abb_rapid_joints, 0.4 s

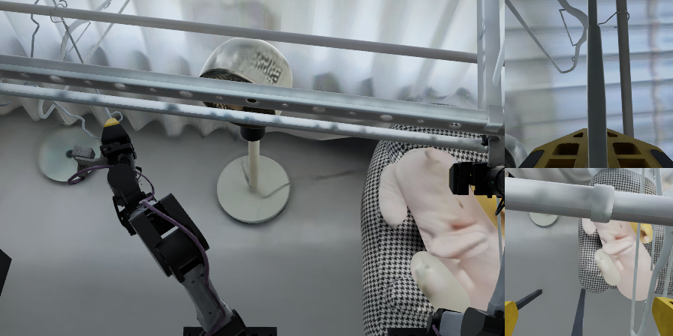R joints -13 77 97 -83 -6 -12, 274 -277 318, 48 0 -88, 1 -100 1, 94. L joints 37 116 53 69 22 -92, 457 499 203, 96 27 11, -10 -3 99, 6. Camera -248 179 1445, 43 0 -90, 1 -100 0
T_ROB_R: MoveAbsJ [-13.0,76.5,97.2,-82.7,-5.8,-12.2], vmax, fine, tool0;
T_ROB_R: g_MoveTo 94.4;
T_ROB_L: MoveAbsJ [37.0,116.0,53.1,69.4,21.5,-92.0], vmax, fine, tool0;
T_ROB_L: g_MoveTo 5.6;

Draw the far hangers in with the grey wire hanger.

T_ROB_L: MoveAbsJ [34.0,101.4,37.4,68.8,20.1,-91.5], vmax, fine, tool0;
T_ROB_L: g_MoveTo 0.0;
